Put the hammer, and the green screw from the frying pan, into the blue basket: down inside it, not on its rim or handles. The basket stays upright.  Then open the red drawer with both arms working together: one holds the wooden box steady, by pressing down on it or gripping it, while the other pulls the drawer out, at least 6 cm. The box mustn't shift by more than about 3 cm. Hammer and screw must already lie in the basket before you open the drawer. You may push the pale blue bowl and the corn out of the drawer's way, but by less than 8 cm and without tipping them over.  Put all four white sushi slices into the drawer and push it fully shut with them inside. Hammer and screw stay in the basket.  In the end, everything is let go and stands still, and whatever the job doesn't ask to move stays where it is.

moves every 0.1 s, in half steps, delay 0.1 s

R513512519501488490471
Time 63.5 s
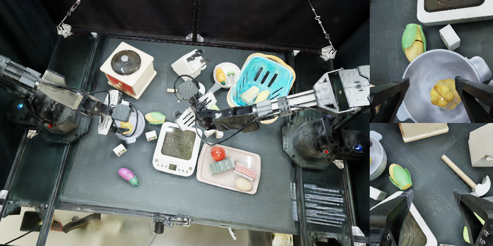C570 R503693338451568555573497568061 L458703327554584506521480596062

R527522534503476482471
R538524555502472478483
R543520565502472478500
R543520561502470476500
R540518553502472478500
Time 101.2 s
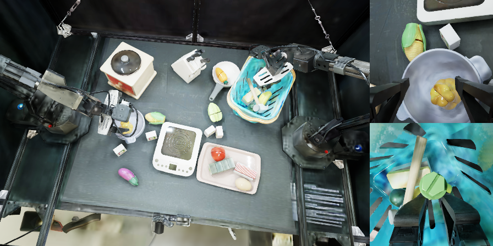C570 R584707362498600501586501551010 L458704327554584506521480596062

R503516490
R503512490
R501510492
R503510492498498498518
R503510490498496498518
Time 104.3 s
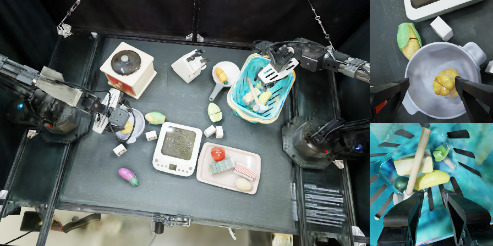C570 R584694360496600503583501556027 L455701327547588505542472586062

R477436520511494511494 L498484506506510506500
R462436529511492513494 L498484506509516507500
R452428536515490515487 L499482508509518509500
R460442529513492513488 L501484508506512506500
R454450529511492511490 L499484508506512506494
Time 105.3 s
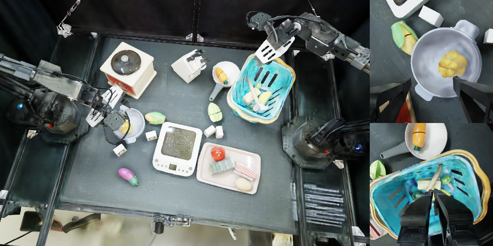C570 R568674371480597516575505566000 L452697330537593507566468568056

R425454540513492515500 L497488512511518509500
R440462530511492513500 L501488510506512506500
R436466529511492513500 L499492512507512508500
R428470529513492515500 L499492512509516507500
R416470530515490515500 L497494514511518509500
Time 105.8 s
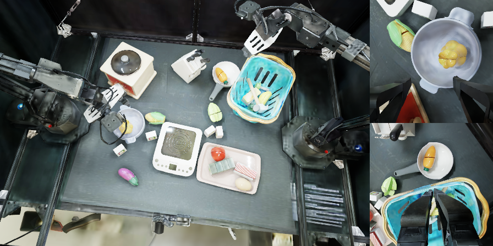C570 R554669377471593521570506571000 L451696333532594509577468555056

R432470525513492513500 L499494510509512507500
R431476523511492513500 L499494512509514507500
R426480523513492515500 L497494514509516507500
R414480524515490517500 L497494518511518509500
R429480517511492515500 L499494516509512507500
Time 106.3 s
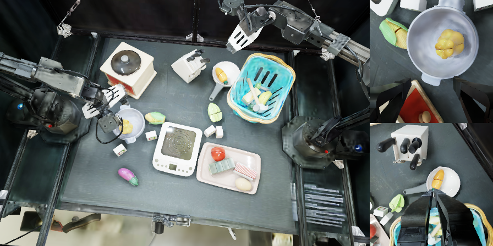C570 R539667381462589526564505577000 L449695335527596513586470541056

R429480517511492515500 L499494516508514505500
R423482518513492515500 L497496516509516507500
R411484517515490517500 L495498520511518509500
R429482511513492513500 L497496516509514507500
R428486509513492515500 L499496516509514507500
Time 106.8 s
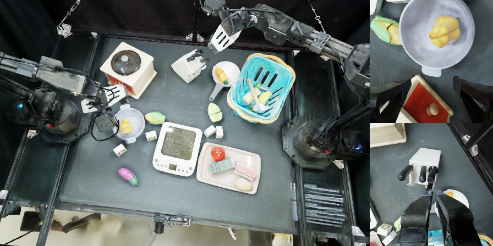C570 R523668383454584528558505581000 L448695338523596516593474527056

R424490508513492515500 L497496518509516507500
R412490506513490519500 L495498520511518509500
R430486505511492515500 L497496516509512507500
R432490501513492515500 L497498516509514507500
R426494499513492517500 L497498518511516507500
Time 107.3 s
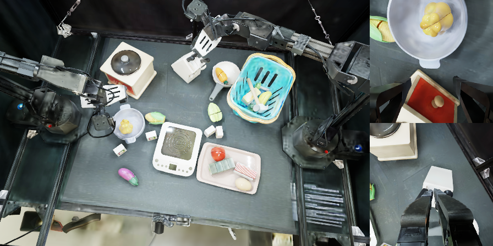C570 R509671384446578531553503585000 L447695342519596520597478512056

R414498496515492519500 L493498521511518509500
R432492497511494515500 L495498516509514509500
R432492497511494515500 L493500519509514509500
R428496497511492517500 L493502519511516509500
R417500496513492519500 L492500523511518509500
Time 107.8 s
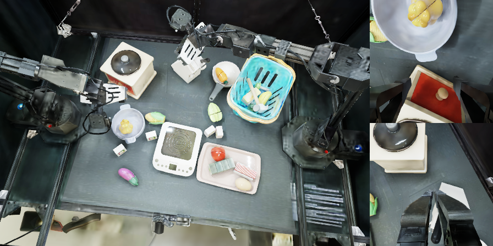C570 R494677382438572532547501588000 L446695345517595525599484497056

R435488495511494517500 L491502517509514509500
R438488505509496513500 L487504521511516511500
R441488516507498512500 L486506523513522515500
R445486518505500510500 L486506523513520513500
R453482517503500510500 L482508525513520515500
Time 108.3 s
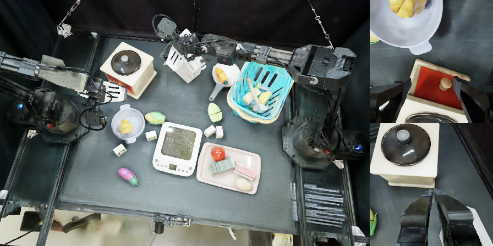C570 R482683382433567533543498590000 L445694349515594531597491479056

R457476519503502510500 L482508527515524515500
R467472516503502508500 L484506523513518513500
R479470510503502508500 L482506521513518513500
R488464507503500508500 L484504523513520513500
R492466505503500508500 L484506521511520513500
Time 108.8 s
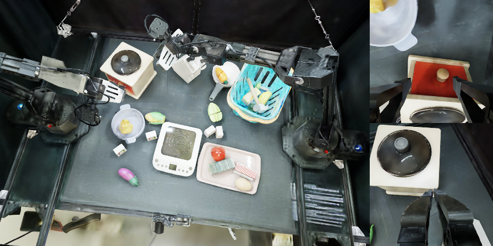C570 R477685384433567533543498590000 L443695354513591538593502462056

R492464505503502508500 L485506517509512509500
R492464505503502508500 L487506515507510510500
R492462505503502508500 L485506517509512511500
R492462505503500508500 L485506517509514511500
R492464505503500508500 L485506517509514511500
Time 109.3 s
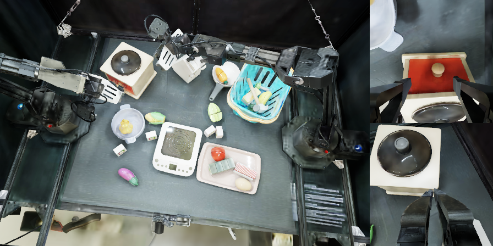C570 R477684384433567533543498590000 L442695357512590542587510452056

R492464505503502508500 L487506513507508508500
R492462505503502508500 L491504509
R492462505503502508500 L492504505
R492464505503502508500 L492504503
R492464503501502508500 L492506503
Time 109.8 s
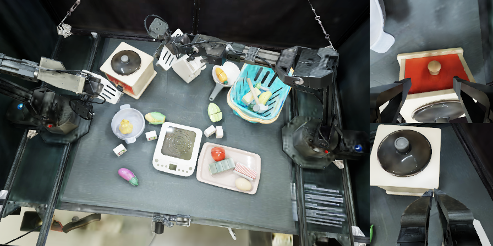C570 R477685384433567533543498590000 L441695358512589544585513449056

R490462503503500508500 L492506503
R492464503503500508500 L492506503
R492464503503500508500 L492506503
R492464505503500508500 L492506503
R492464505503502508500 L492504503
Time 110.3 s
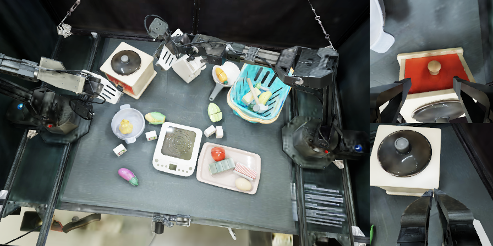C570 R477684384433567533543498590000 L441695358512589544585514449056

R494464504503502508500 L494504502
R492464505503502508500 L494504502
R492464505503502508500 L494502502
R492464503503500508500 L496502502
R492464503501500508500 L496502502
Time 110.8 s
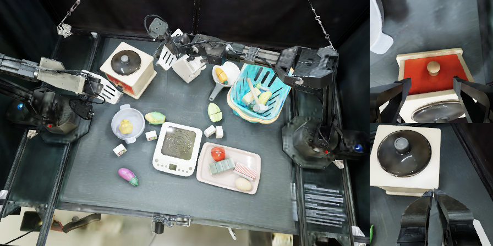C570 R477684384433567533543498590000 L441695358512589544585514449056

R492464505503500508500 L496502502
R492464505503502508500 L496502502
R492464507503502508500 L496502502
R492464505503502508500 L496502502
R492464505503502508500 L496502502
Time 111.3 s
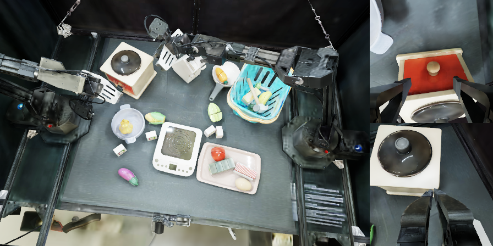C570 R477685384433567533543499590000 L441695358512589544585514449056

R492464505503502508500 L496502502
R494464504502502506500 L496502502
R492464503503500508500 L494502500
R492462503503500508500 L496502502
R492464505501502508500
